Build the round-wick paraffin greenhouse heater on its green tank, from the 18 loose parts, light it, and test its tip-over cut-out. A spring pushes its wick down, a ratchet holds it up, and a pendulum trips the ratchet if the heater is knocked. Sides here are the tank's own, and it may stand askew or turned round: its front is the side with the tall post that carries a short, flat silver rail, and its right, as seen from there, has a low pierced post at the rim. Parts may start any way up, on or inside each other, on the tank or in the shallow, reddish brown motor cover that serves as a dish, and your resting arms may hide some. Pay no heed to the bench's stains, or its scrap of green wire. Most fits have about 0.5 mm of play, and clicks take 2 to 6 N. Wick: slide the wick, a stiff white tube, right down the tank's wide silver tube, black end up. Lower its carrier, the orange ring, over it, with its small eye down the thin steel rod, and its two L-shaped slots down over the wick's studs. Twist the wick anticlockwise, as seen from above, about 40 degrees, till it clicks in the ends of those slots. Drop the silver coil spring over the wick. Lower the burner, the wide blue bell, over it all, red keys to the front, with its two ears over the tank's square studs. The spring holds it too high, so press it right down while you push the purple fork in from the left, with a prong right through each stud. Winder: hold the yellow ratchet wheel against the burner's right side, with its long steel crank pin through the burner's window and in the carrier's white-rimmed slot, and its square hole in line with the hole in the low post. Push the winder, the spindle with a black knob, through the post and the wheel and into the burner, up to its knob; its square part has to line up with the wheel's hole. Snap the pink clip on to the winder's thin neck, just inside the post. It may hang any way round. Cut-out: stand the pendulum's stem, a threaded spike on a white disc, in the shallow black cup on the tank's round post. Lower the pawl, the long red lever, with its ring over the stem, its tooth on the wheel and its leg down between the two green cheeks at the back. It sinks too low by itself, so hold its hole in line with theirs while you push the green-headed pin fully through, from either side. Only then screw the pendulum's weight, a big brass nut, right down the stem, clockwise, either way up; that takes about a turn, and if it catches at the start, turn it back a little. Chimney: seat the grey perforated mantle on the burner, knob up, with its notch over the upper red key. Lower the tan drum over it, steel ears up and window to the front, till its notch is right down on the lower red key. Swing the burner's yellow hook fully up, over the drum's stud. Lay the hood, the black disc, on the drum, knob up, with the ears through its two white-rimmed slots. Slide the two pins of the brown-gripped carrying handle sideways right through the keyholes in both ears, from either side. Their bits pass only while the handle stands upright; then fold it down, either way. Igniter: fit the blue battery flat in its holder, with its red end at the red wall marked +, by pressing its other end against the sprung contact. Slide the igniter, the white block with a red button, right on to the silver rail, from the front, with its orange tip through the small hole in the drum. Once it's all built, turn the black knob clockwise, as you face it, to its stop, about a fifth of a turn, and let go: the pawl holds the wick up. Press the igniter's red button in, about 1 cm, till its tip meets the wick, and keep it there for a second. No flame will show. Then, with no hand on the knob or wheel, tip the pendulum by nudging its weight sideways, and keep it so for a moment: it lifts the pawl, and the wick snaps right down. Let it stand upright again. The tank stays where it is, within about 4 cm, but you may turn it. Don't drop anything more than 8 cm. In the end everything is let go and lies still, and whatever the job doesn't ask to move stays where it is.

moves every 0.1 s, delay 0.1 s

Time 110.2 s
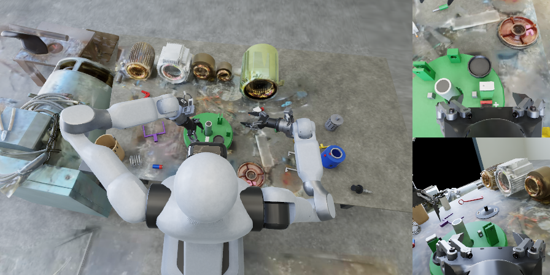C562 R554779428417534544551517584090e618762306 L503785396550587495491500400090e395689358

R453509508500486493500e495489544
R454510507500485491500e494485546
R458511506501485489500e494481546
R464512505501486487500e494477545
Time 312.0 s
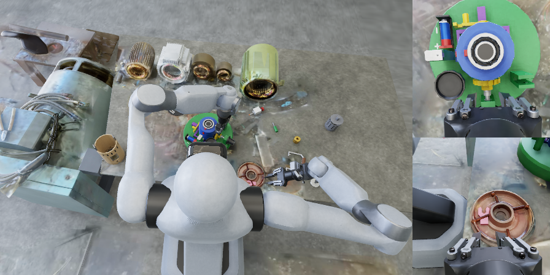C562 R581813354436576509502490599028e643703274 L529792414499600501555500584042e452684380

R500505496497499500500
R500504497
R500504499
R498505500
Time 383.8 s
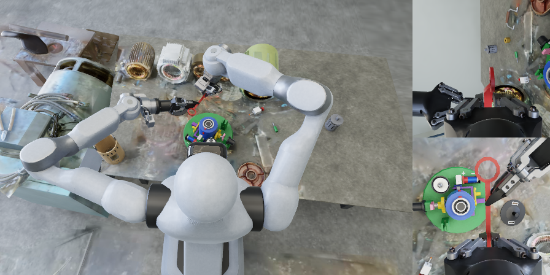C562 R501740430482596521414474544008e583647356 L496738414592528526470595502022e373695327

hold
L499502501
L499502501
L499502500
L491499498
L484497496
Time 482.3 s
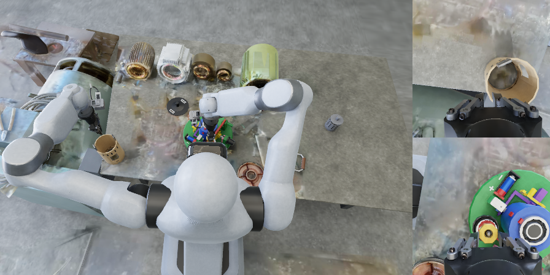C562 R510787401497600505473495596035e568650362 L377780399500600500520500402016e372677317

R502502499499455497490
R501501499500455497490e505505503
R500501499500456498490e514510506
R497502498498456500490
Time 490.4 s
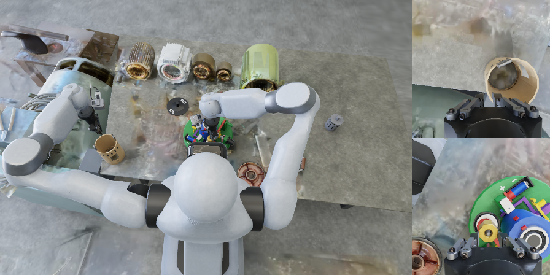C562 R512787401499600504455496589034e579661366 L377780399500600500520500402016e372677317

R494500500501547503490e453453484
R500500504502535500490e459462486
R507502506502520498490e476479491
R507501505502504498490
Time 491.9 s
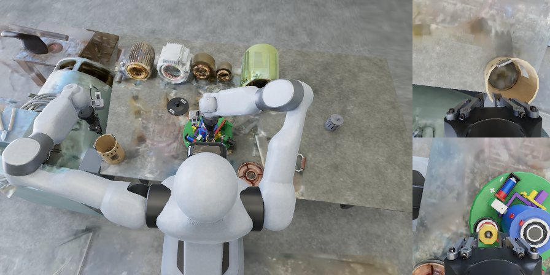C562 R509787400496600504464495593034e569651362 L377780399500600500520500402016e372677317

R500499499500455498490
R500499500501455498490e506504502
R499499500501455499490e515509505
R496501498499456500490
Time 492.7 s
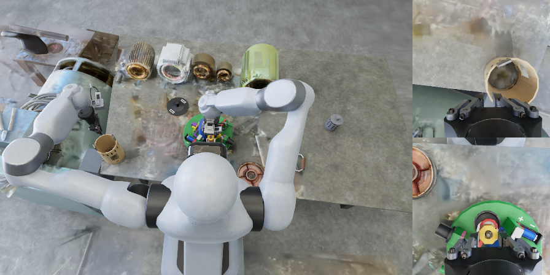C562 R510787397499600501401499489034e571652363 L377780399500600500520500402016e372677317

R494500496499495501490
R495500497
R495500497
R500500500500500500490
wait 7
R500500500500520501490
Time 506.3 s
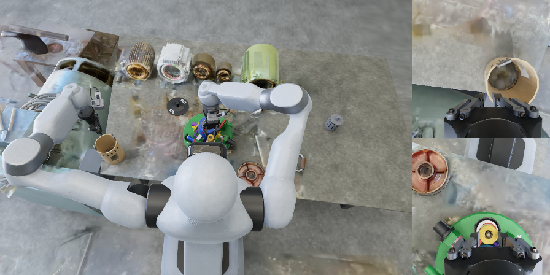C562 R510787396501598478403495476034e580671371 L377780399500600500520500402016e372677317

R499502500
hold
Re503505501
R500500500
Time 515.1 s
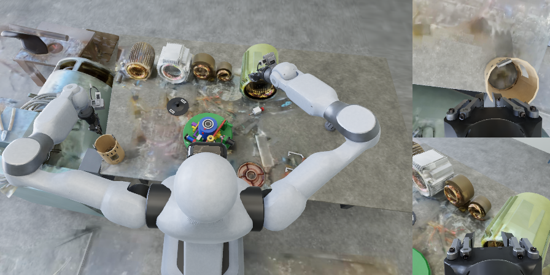C562 R574743473483567572589479541050e621665340 L377780399500600500520500402016e372677317

R669563513493553514500e523553498
R605542499495531508500e513531497
R608548478494532506500e513530493
R637564451491544508500e515538489
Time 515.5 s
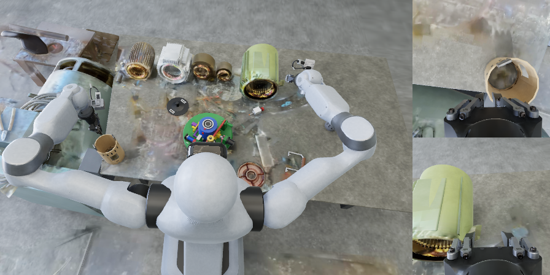C562 R629763475516572568598496482050e629682339 L377780399500600500520500402016e372677317

R607552455492531504500e513527489
R588543447492527503500e509522489
R589546432491532506500e509524488
R596549418490532504500e511524484
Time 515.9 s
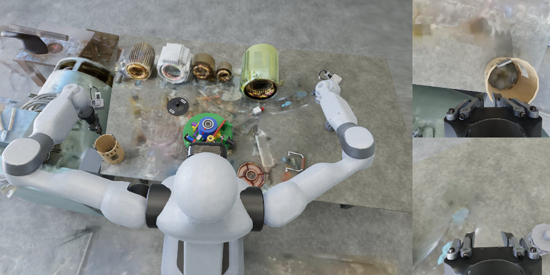C562 R672785452537581545578498438050e633693335 L377780399500600500520500402016e372677317

R556527448494519502500e506514490
R516509484498506501500e501505498
R502502498
hold
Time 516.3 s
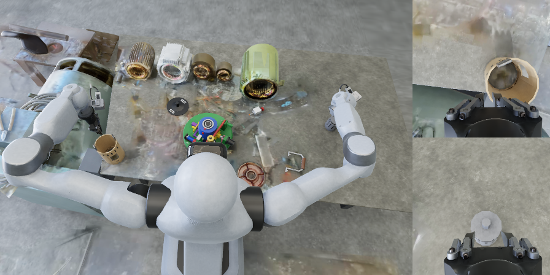C562 R692795433544585528561495421050e636698331 L377780399500600500520500402016e372677317

hold
hold
R501502501500500500486
R502502502500500500486
R502502503500500500491
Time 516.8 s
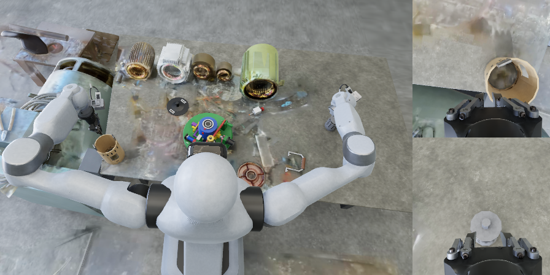C562 R692796433544585528561494421042e635699332 L377780399500600500520500402016e372677317

R503503503
R503503503
R503503503
R503503503
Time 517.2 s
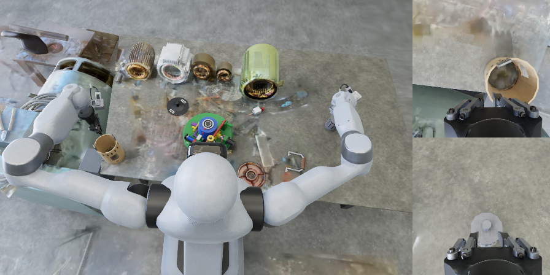C562 R693797434544585528561494421037e634700334 L377780399500600500520500402016e372677317

R503503503
R503503502
R503503503501500499500e500506501
R503502502
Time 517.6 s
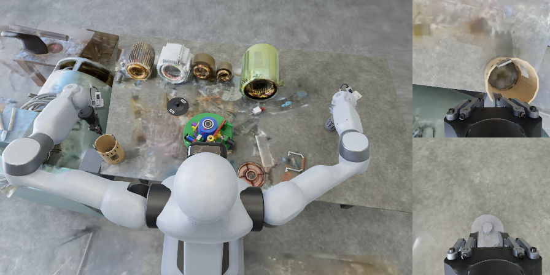C562 R694798435544585528561494421037e633701335 L377780399500600500520500402016e372677317

R502503501
R503503501
R502504502
R502504502
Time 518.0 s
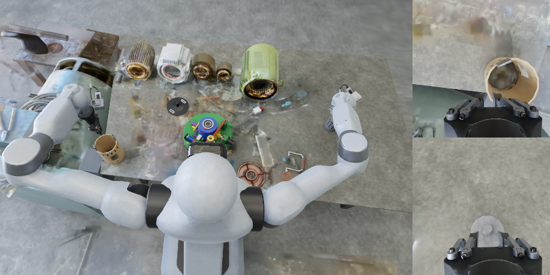C562 R695799436545585529561495421037e633702336 L377780399500600500520500402016e372677317

R503504501
R502504501
R502504502
R502504502
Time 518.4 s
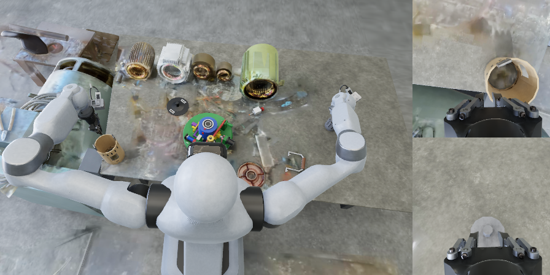C562 R696800436545585529561495421037e632703337 L377780399500600500520500402016e372677317

R502504501
R502505501
R502505501
R502504501
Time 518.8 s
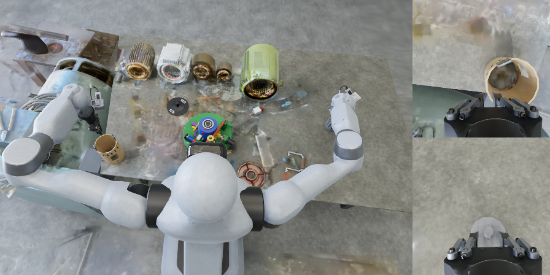C562 R697802437545585529561495421037e631705339 L377780399500600500520500402016e372677317

R502504501
R502504501
R502504501
R502502501500500500463
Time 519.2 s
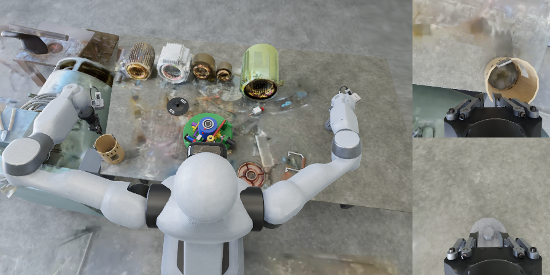C562 R697804437545585529561495421037e630706340 L377780399500600500520500402016e372677317

R501501500500500500463
R500501500500500500476
R500501500500500500483
R500501500500500500483
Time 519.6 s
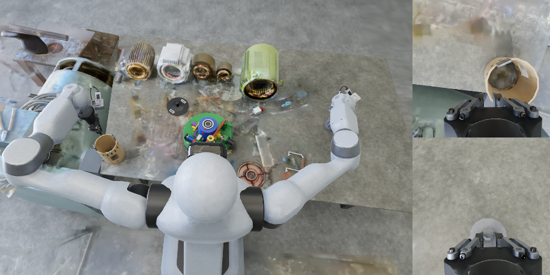C562 R698804438545585529561495421018e631705340 L377780399500600500520500402016e372677317

R500501500500500500483
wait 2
R499483499
R499465499
R501471503
R500489504
hold
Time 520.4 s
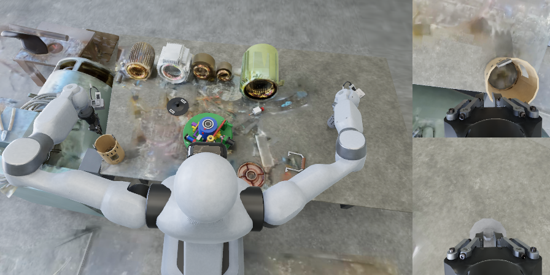C562 R698796437545585529561495421018e632702338 L377780399500600500520500402016e372677317

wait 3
R489498507501497501490e500498500
R459495524503489505490e501494498
R420488542506479509490e503490496
R386478551508471512490e504487494
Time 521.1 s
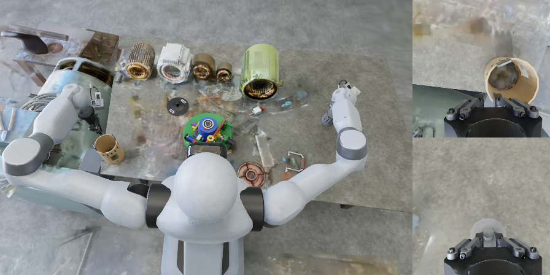C562 R686795444537586536570500428018e632700337 L377780399500600500520500402016e372677317

R362468546509466513490e504485492
R355459531510466513490e505484491
R365457513509468512490e505486490
R391463500507474509490e504489492
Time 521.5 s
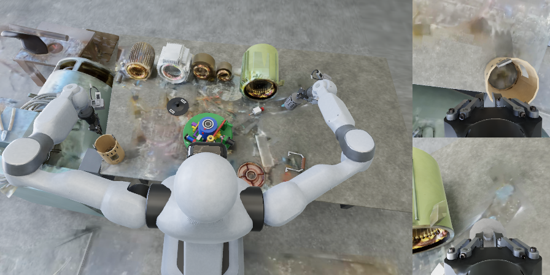C562 R632783462499583556593521469018e633695335 L377780399500600500520500402016e372677317

R433475495504484505490e502493495
R474489496501494502490e501497497
R497496500
R502498501
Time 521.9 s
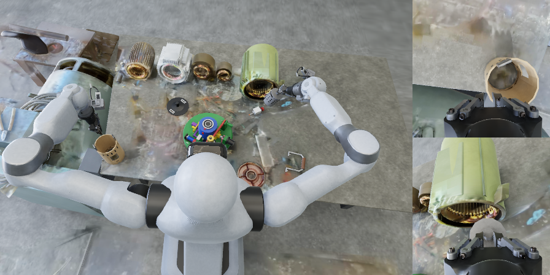C562 R608775462483580557595528489018e634692333 L377780399500600500520500402016e372677317

R502498501
R501498501
R501498501
R500498500
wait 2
R501498501
R501498501
hold
R484495504502496499490e497496504
R438484510505485497490e488486516
R379472508508471495490e475471532
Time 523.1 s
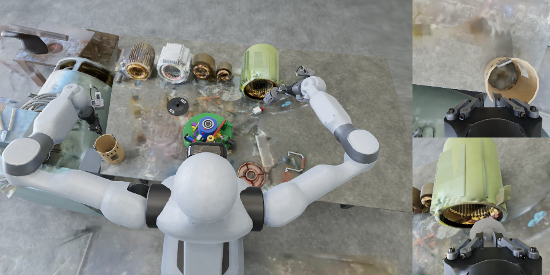C562 R603773464481579559596527494018e633690335 L377780399500600500520500402016e372677317

R338466491510460492490e461455539
R400481486506474494490e475469523
R404489467505471492490e469464519
R389497442507460486490e452446521
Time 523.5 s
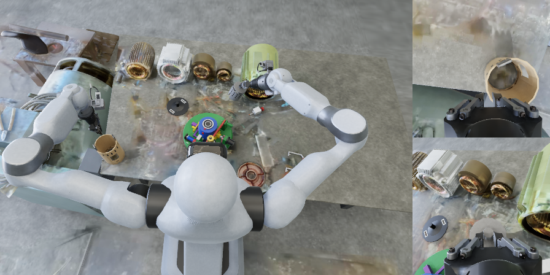C562 R553762463463575555591517539018e621676347 L377780399500600500520500402016e372677317

R410495450503470491490e463459515
R447508444501475489490e465462505
R455518430502470484490e454452502
R456517422499470484490e451452499
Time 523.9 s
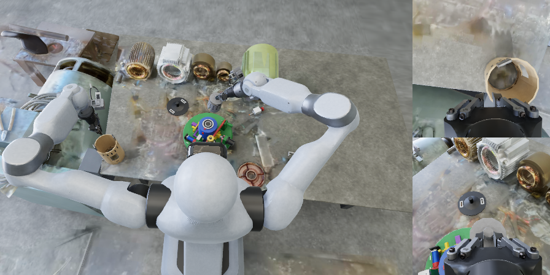C562 R517761442453579539564500576018e606660352 L377780399500600500520500402016e372677317

R489515453499483489490e471472496
R501507483500494496490e489489497
R502503496
hold
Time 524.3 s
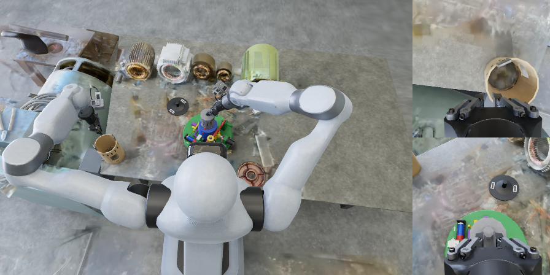C562 R509765425456585529546494589018e594648352 L377780399500600500520500402016e372677317

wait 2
R501502499
R502504499
R502504500
R502503500e495497500
R501502500e495497500
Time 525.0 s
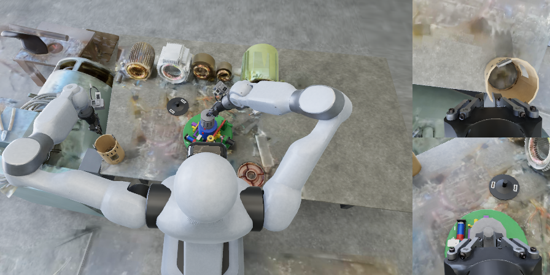C562 R509766425455585528546494589018e593648352 L377780399500600500520500402016e372677317

hold
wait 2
R500502500
R500504500
R500505500
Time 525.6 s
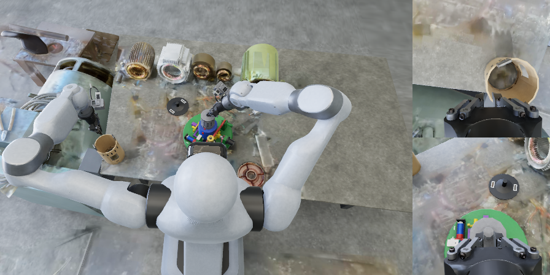C562 R509767425455585529546494589018e592648352 L377780399500600500520500402016e372677317

R501506500
R502506500
R502507499e494499502
R502507499e494498502
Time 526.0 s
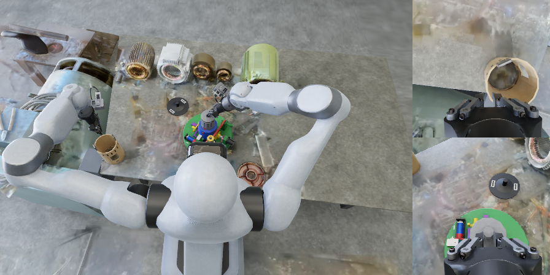C562 R510769425455585529546494589018e592648352 L377780399500600500520500402016e372677317

R502505499499500499490
R500500500500500500490
hold
hold
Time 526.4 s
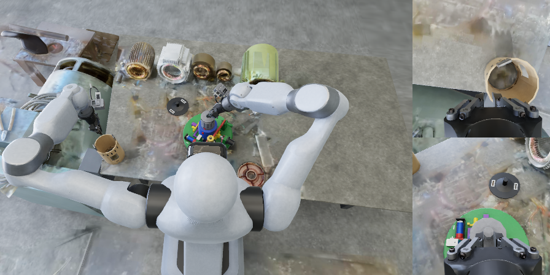C562 R510769425455585529546494589018e591647353 L377780399500600500520500402016e372677317

hold
R500501500500500500519
R500501500500500500519
R500501500500500500515
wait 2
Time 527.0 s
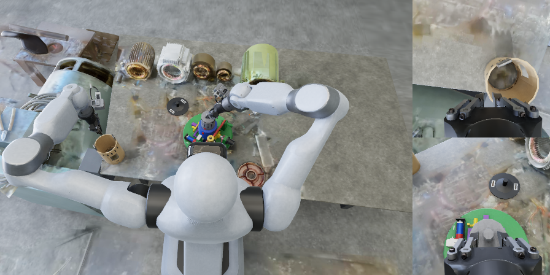C562 R509769425455585529546494589035e591647352 L377780399500600500520500402016e372677317

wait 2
R509483495
R518465490
R513472495
R504491499
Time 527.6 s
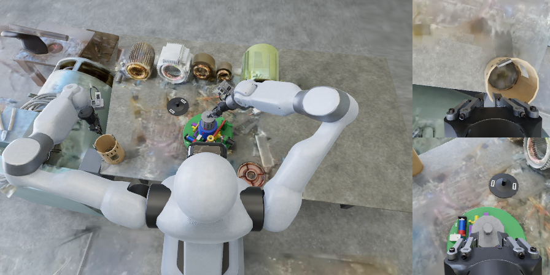C562 R513762423455585529546494589035e594644347 L377780399500600500520500402016e372677317

R501501498
hold
hold
L501500500500503500500e500500500
L505500502501511500500e500500501
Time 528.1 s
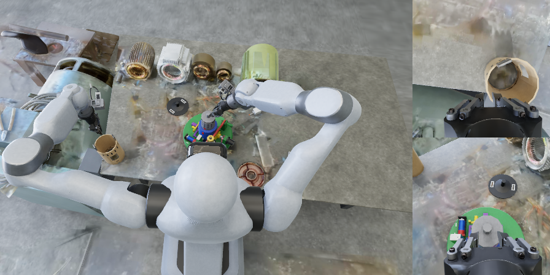C562 R514761423455585529546494589035e595643346 L377780399500600500519500402016e372677317

L509500503501520500500e501499502
L512500503500524500500e501499504
L511500503499522500500e502499505
L509500501499515500500e501500504
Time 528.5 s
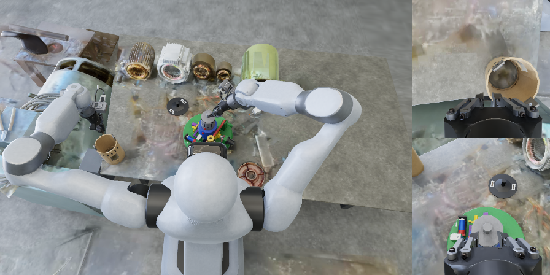C562 R514761423455585529546494589035e595643346 L380780400501600500491501400016e372677317

L503500499500506500500e500500501
hold
hold
hold
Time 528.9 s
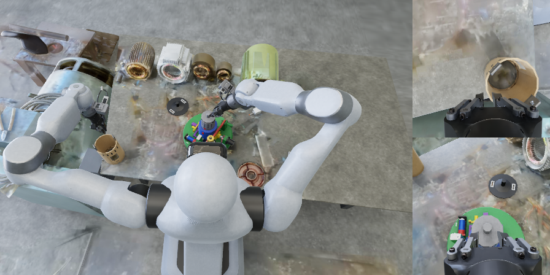C562 R514761423455585529546494589035e595643346 L381780400500600500482500402016e373677318

hold
L502503500500500500505
L503506500500500500505
L504508499
L504507499
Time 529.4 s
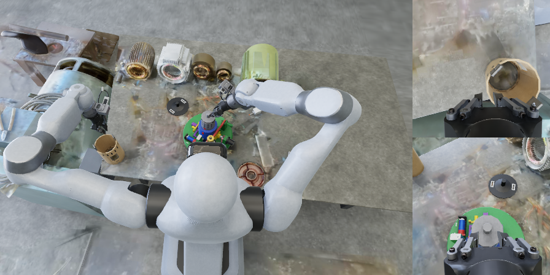C562 R514761423455585529546494589035e595643346 L381781400501600500482501402020e373677318

L504507499
L504507499
L504507499
L502507500e503496506
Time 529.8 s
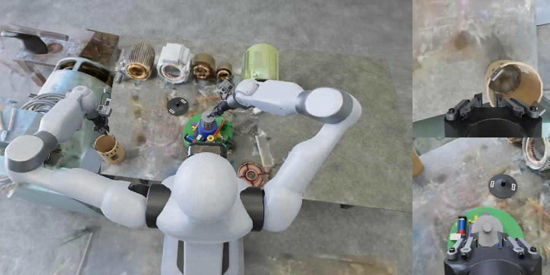C562 R514761423455585529546494589035e595643346 L383785400501600500482500402020e373677320

L501507500e503497506
L499508499
L499508499
L499508499
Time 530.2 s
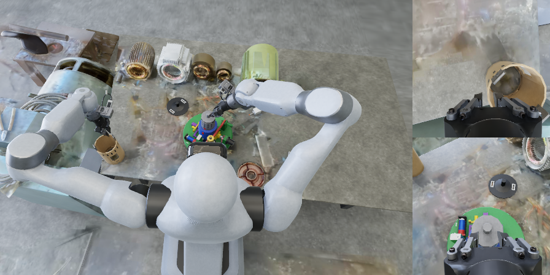C562 R514761423455585529546494589035e595643346 L383787400501600500482500402020e374677321

L499508500
L499508500
L500507500
L500507500
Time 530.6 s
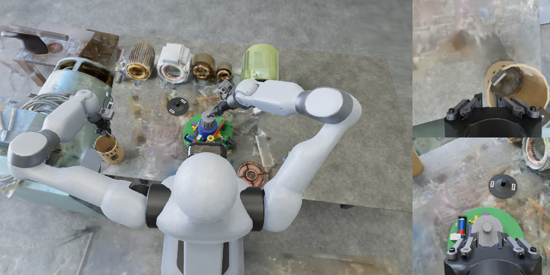C562 R514761423455585529546494589035e595643346 L383790400501600500482500402020e374677322

L500505500
L500502500499499500479
L500501501499499500479
L499500501500500500490
